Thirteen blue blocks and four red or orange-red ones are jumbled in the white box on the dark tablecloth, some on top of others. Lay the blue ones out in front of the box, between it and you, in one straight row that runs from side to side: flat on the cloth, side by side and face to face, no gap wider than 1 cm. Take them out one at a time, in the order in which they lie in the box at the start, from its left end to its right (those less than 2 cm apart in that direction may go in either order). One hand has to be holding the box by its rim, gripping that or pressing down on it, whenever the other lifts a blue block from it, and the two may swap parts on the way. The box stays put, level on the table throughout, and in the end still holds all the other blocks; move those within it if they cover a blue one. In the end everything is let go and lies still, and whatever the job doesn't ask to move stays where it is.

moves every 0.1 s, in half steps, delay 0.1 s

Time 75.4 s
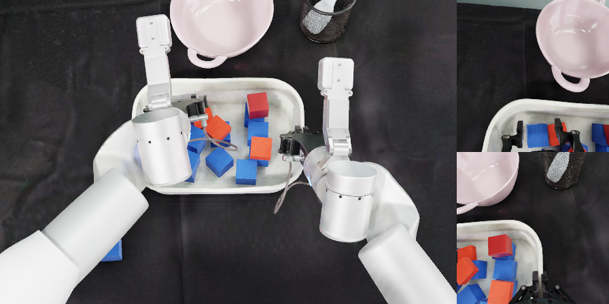C569 R522762360487576564599515503004e578726254 L476764372500580560598490514045e424708272

L500524496
L500522496
L500514496498500500460
L500508494498500500460
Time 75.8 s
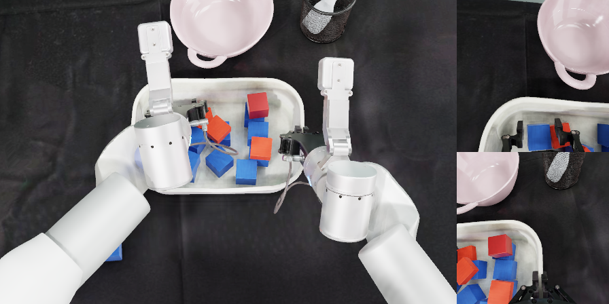C569 R522762360487576564599515503004e578726254 L476768372500580560598490514032e425709272

L500506496498500500468
L500506496498500500472
L500504496498500500472
L500504496498500500472
L500476496
L500446496
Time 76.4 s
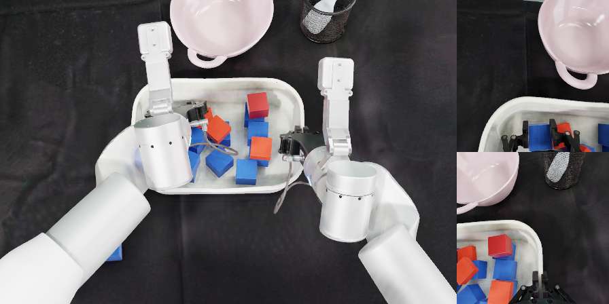C569 R522762360487576564599515503004e578726254 L476767371499581558598490515030e425708272

L500410502
L498392504
L498428506
L498474506
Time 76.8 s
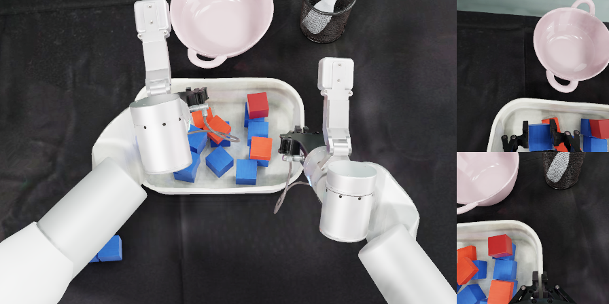C569 R522762360487576564599515503004e578726254 L477749372500581559598489514030e423706274

L496502498
L496502498
L496502498
L496502498
L496502498
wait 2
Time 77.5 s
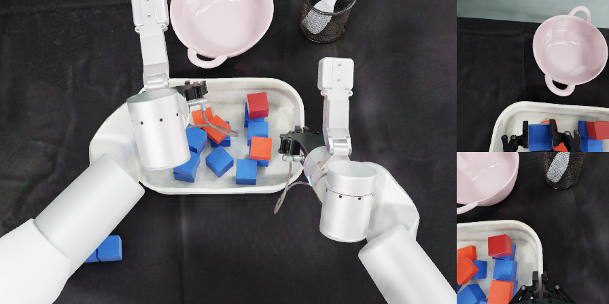C569 R522762360487576564599515503004e578726254 L476750372500581559598490514030e421706273

hold
L498500480500516500490
L493500459500532500490
L484502453500536500490
L484502453500536500490
L486502453500538502490
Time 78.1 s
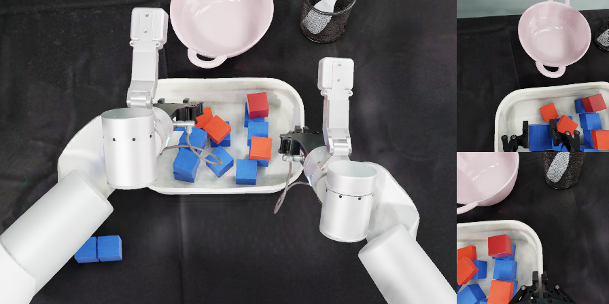C569 R522762360487576564599515503004e578726254 L475749363516581557599489489030e411704268

L486502453502538502490
L484502453502536502490
L484502453500536502490
L484500453500536502490
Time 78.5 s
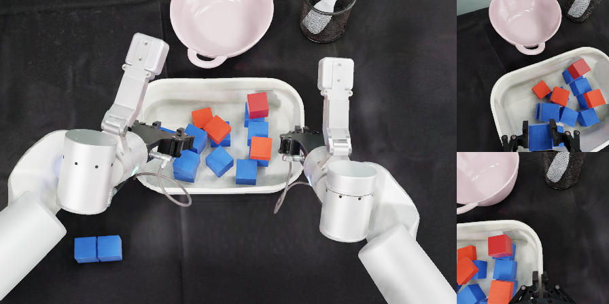C569 R522762360487576564599515503004e578726254 L474750352531581551592489461030e399698262

L483496457500536500490
L484498455500536500490
L483498457502536502490
L483498457502536502490e463446489
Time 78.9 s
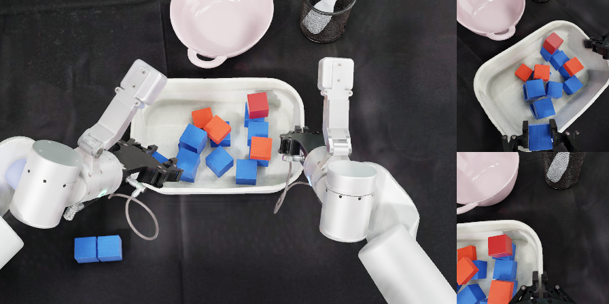C569 R522762360487576564599515503004e578726254 L472750342544580540577489438030e390690257

L485498457500536502490e469448492
L481500458502536502490
L485504457502536500490
L483510457500536502490
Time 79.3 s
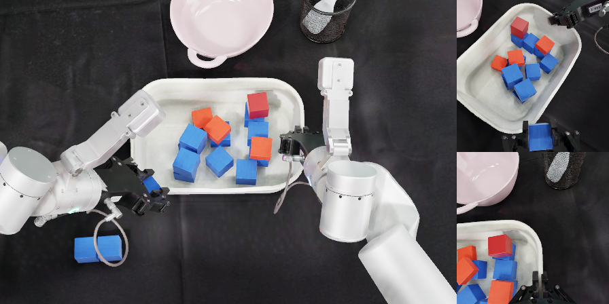C569 R522762360487576564599515503004e578726254 L470751332553580527557489419030e384682255

L485512459500536502490
L485518465500536500490
L485524465500536500490
L482532471502536502490
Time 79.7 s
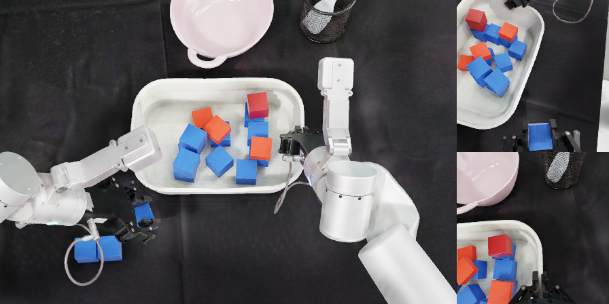C569 R522762360487576564599515503004e578726254 L468754323559580511533489406030e383678255

L484536473500536502490
L491538481500528500490
L495534492500518500490
L497530492500514500490
